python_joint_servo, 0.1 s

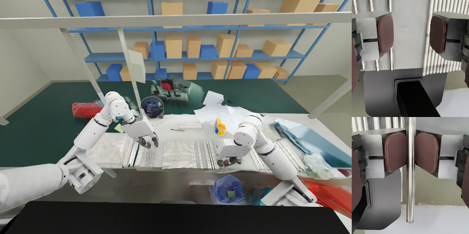R joints 125 -86 50 101 30 -123 -131, 392 -304 75, 0 0 -100, -1 -100 0, 17. L joints -120 -89 129 -100 -33 109 -55, 504 180 119, 1 -26 -97, 4 -96 26, 49. Torso joints 362. Base. Camera 63 -2 886, 69 2 -73, 2 -100 -1
right.servo_j([2.185, -1.504, 0.871, 1.758, 0.526, -2.150, -2.284])
right.gripper.move(0.017)
left.servo_j([-2.091, -1.550, 2.243, -1.742, -0.574, 1.905, -0.958])
left.gripper.move(0.049)
torso.move(0.362)
base.move(0.000, 0.000, 0.000)

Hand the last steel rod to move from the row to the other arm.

right.servo_j([2.175, -1.504, 0.867, 1.767, 0.521, -2.147, -2.284])
right.gripper.move(0.016)
left.gripper.move(0.046)
